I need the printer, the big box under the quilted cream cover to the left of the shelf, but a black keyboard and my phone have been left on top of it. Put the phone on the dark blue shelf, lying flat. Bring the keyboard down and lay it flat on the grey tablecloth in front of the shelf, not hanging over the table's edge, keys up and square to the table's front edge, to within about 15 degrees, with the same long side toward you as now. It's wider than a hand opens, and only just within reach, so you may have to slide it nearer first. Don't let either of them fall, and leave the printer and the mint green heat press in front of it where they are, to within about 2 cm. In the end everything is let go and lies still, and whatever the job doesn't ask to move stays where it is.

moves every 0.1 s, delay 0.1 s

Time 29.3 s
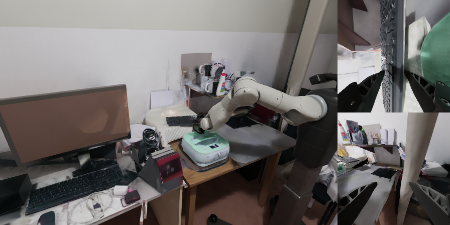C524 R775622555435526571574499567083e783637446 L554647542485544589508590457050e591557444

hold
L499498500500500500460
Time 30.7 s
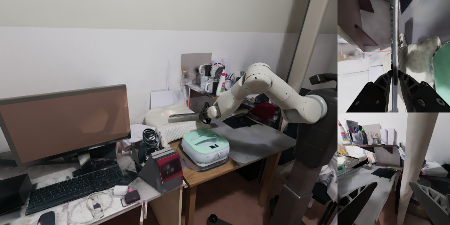C524 R775622555435526571574499567083e783637446 L563628540480545587509589456014e599540438

L555498492501496499490e506492491
L557498496502496499490
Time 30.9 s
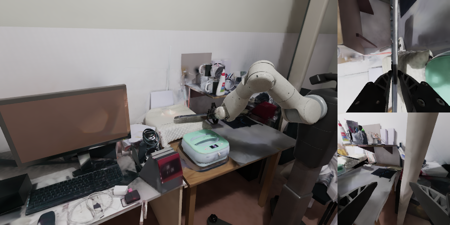C524 R775622555435526571574499567083e783637446 L576629537476545586512589456014e601538436

L558499500502497500490
L560500504501498500490
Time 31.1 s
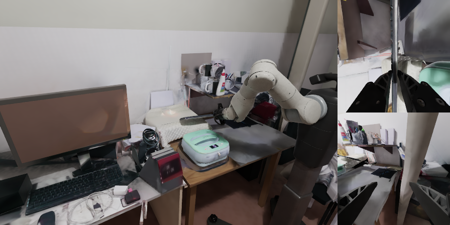C524 R775622555435526571574499567083e783637446 L584629537473545585513589457013e601538435

L561502505501498499490
L562501508502498499490
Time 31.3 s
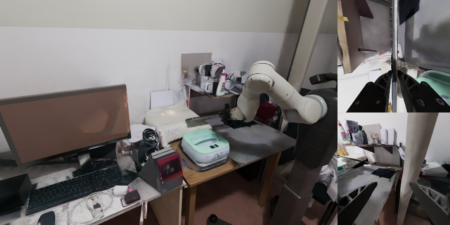C524 R775622555435526571574499567083e783637446 L598630538470545584514589457013e598542438

L562502510
L562503511501499500490
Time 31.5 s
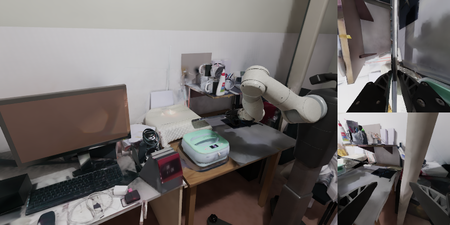C524 R775622555435526571574499567083e783637446 L610631539468545584515589458013e595549444

L561503511501498500490
L562503511501499499490e505535565
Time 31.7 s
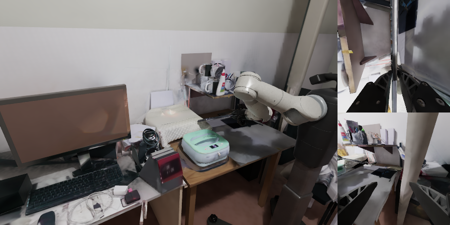C524 R775622555435526571574499567083e783637446 L622632541465545582516589458013e593557455

L563502511502500499490e518530571
L559506511502499500490
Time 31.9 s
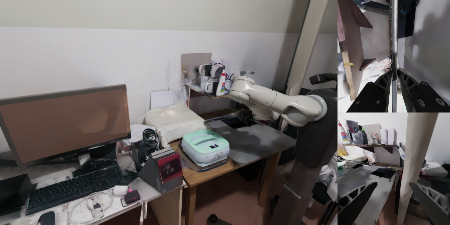C524 R775622555435526571574499567083e783637446 L631633542465545582517589458013e595561466

L554510511
L541516510503500502490
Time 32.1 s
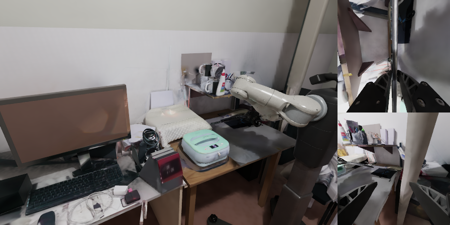C524 R775622555435526571574499567083e783637446 L646638543464547581520588457013e613557487

L530524509504499503490e596483548
L518538504e574509535
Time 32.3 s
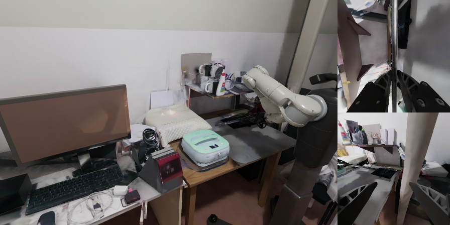C524 R775622555435526571574499567083e783637446 L652642544464546581519589459013e628552497

L512543504
L505546500
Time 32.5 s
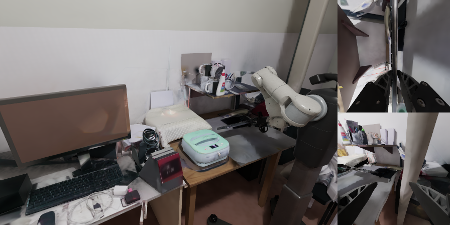C524 R775622555435526571574499567083e783637446 L656653545463545581518589459013e645557505

L505544500
L502533501
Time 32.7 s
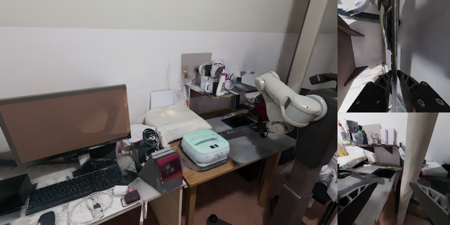C524 R775622555435526571574499567083e783637446 L657663544463545581518589459013e652565508

L500523502
L499515503
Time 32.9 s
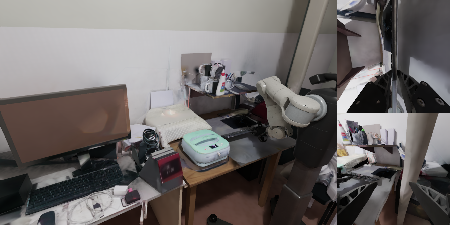C524 R775622555435526571574499567083e783637446 L657669544463545581518589459013e655570509

L499511503
L499507502
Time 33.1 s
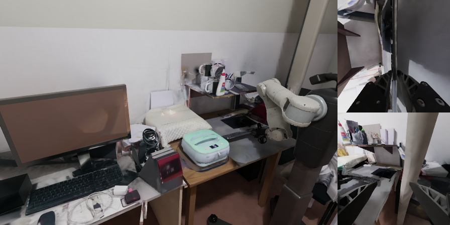C524 R775622555435526571574499567083e783637446 L658670544463544582518590460013e656572510

L499502501
hold
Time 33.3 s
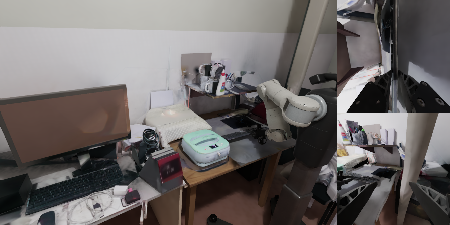C524 R775622555435526571574499567083e783637446 L658671544463544582518590460013e656573510

hold
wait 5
L500506499497500498528
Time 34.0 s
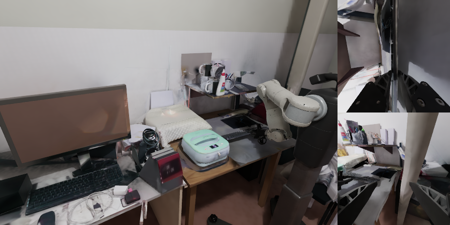C524 R775622555435526571574499567083e783637446 L657671544463544582518590460013e656573510

L501511497494500497528
L502513496492500497521
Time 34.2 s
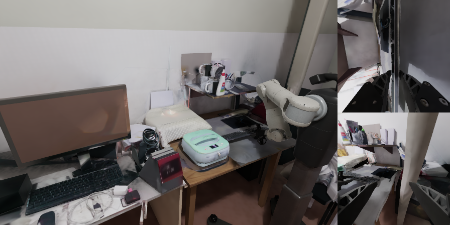C524 R775622555435526571574499567083e783637446 L657673544463547580520588457027e655573510

L503514496492500496500
L505512493493501496500
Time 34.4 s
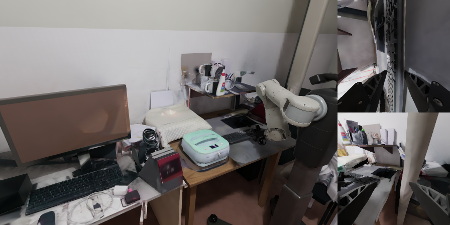C524 R775622555435526571574499567083e783637446 L657676543464553577522585452039e654572510

L506511491494501497500
L509506485496502498500e492506500
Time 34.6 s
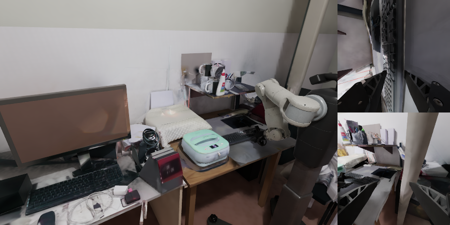C524 R775622555435526571574499567083e783637446 L658679541466558574524582447040e653572509

L511502480e493509500
L511499478498502499500
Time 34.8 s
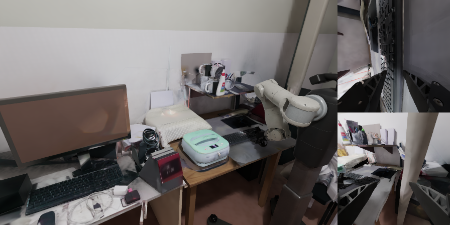C524 R775622555435526571574499567083e783637446 L660679538467558574523581447040e652573509

L510497479498503499500
L504485485497505499500
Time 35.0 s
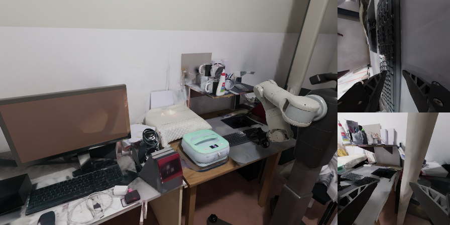C524 R775622555435526571574499567083e783637446 L661679535468559574523581445040e651573509

L498476489496506498500
L489467495498505499500
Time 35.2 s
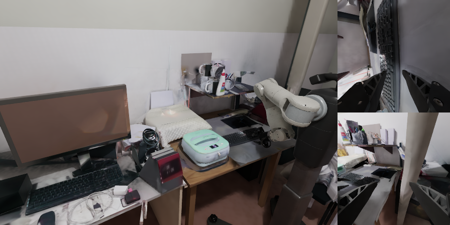C524 R775622555435526571574499567083e783637446 L661676533472561574522579443040e650569509

L485464496499504500500
L483463498501502500500
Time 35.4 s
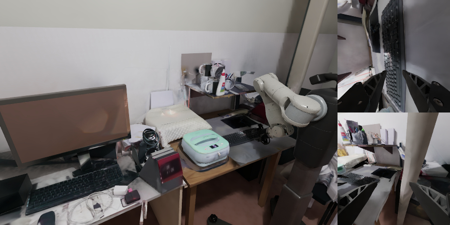C524 R775622555435526571574499567083e783637446 L658669532474562574520579442040e647561506

L482465499503501501500
L486474500
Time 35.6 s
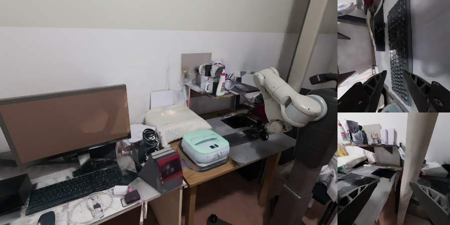C524 R775622555435526571574499567083e783637446 L654661532475560575519580443040e644553503

L491483499501500500500e504479490
L496492499e508489496
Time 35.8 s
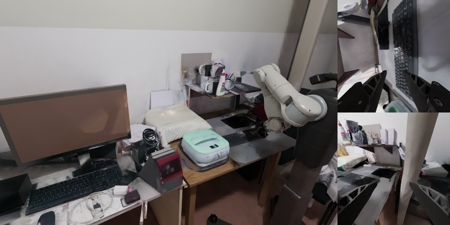C524 R775622555435526571574499567083e783637446 L651656533474559576519581444040e643548500

L499498498
L501501498
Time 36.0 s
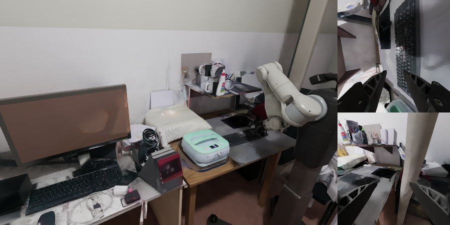C524 R775622555435526571574499567083e783637446 L650655533474559577519581445040e644545499

L501501498
L501501498
L501501498
hold
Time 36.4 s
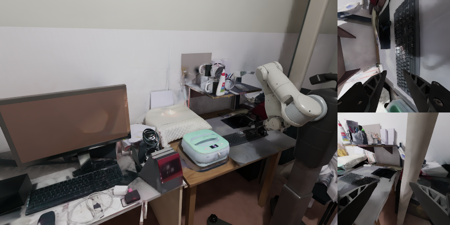C524 R775622555435526571574499567083e783637446 L650655532474559577519581444040e644545499

hold
hold
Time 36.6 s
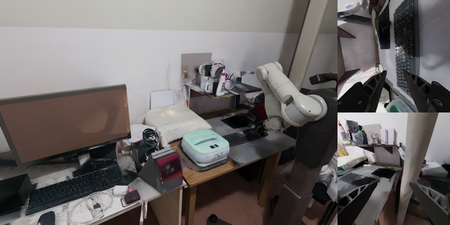C524 R775622555435526571574499567083e783637446 L651655532474559576519581444040e644545499

hold
hold
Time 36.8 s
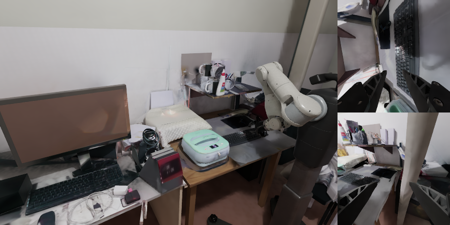C524 R775622555435526571574499567083e783637446 L651655532474559576519581444040e644545499

hold
hold
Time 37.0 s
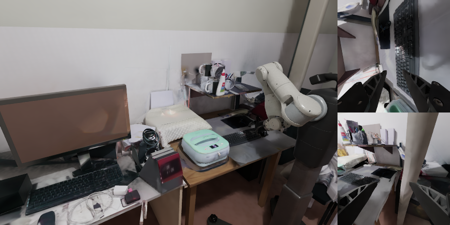C524 R775622555435526571574499567083e783637446 L651655532474559576519581444040e644545499

hold
hold
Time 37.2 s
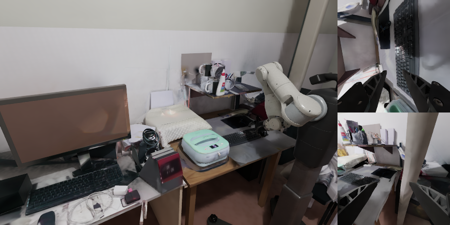C524 R775622555435526571574499567083e783637446 L651655532474559576519581444040e644545499

hold
hold
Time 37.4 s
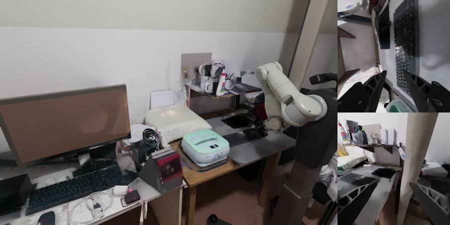C524 R775622555435526571574499567083e783637446 L651655532474559576519581444040e644545499

hold
hold
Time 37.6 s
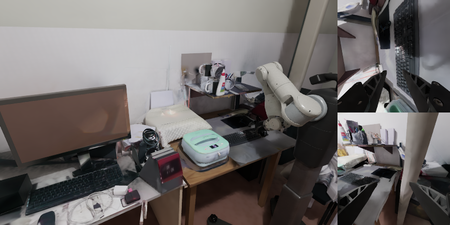C524 R775622555435526571574499567083e783637446 L651655532474559576519581444040e644545499

done
